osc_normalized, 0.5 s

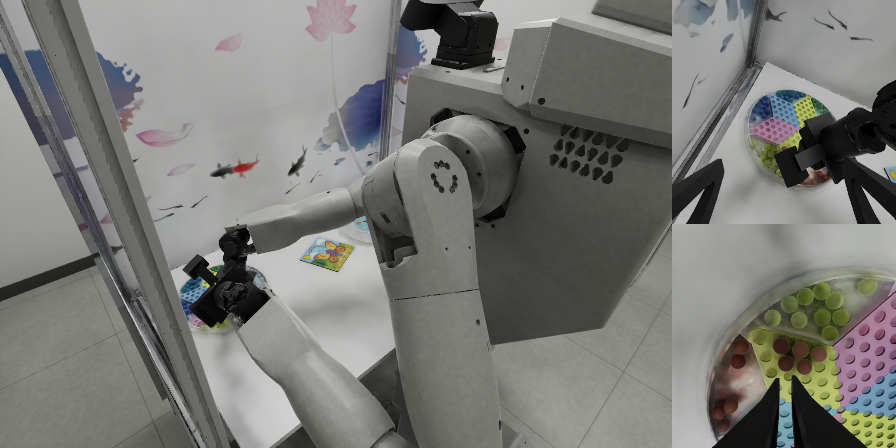R 491 321 56, 3 15 -99, 73 67 13, 9. L 386 403 230, 89 4 -46, 21 -92 34, 89. Camera -262 582 830, 63 -54 -56, -65 -76 0

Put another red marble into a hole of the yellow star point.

[-0.036, -0.357, -0.005, -0.025, -0.095, 0.636, 0.81, 0.000, 0.000, 0.000, 0.000, 0.000, 0.000, -1.00]
